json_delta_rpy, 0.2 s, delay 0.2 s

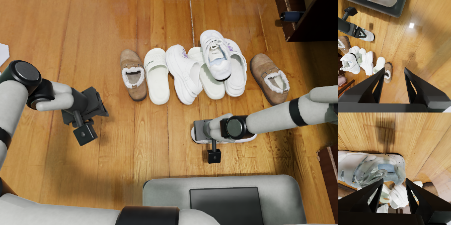R 371 17 94, 31 10 -95, -6 99 8, 53. L 357 347 294, 0 -33 -94, -32 89 -31, 47. Camera 75 167 977, 39 -3 -92, -5 -100 1

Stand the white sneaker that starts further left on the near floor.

{"right": {"position": {"x": 2.3, "y": 4.8, "z": -8.4}, "rotation": {"roll": 0.3, "pitch": 0.1, "yaw": 0.0}, "grip": 0.57}, "left": {"grip": 0.54}}
